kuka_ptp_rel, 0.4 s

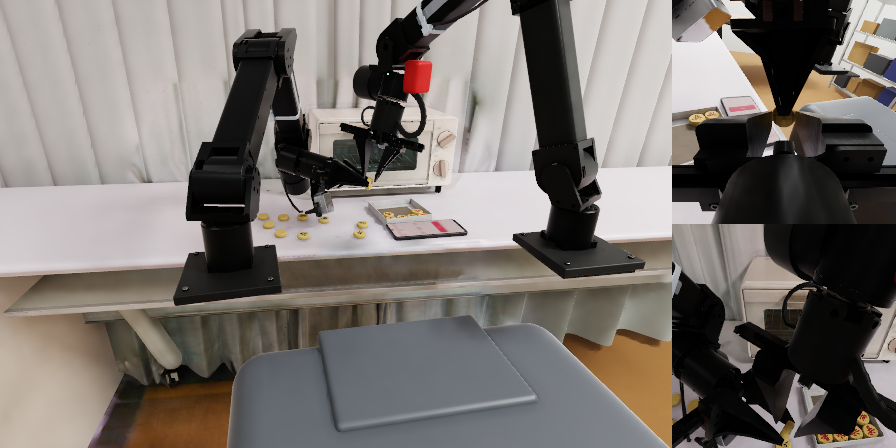R joints 32 108 76 -54 -17 63, 273 -9 127, -12 27 -96, 52 84 17, 22. L joints -17 146 94 -92 69 -46, 276 1 112, -52 -84 -17, -85 48 23, 25. Camera -470 174 352, 91 -14 -40, -15 -99 0

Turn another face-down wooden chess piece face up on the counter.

R: PTP_REL {A1 0.00, A2 0.34, A3 -0.34, A4 1.02, A5 -0.27, A6 -0.06}
R: GRIP(3.2)
L: GRIP(21.1)
